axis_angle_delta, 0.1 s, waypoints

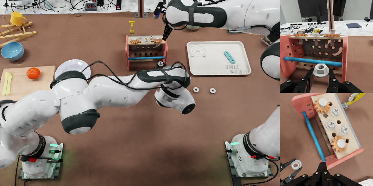R 539 -123 239, 2 19 -98, 94 -35 -5, 0. L 433 -104 133, 90 27 -35, 26 -96 -9, 32. Camera -188 -2 1049, 44 2 -90, -1 -100 -2

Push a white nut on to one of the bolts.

right position: 2.8 4.2 -0.6; rotation: 0.39 0.26 -0.88 7.8
left position: 2.3 2.0 -0.2; rotation: 0.14 0.49 0.86 7.0; gripper: 0.1
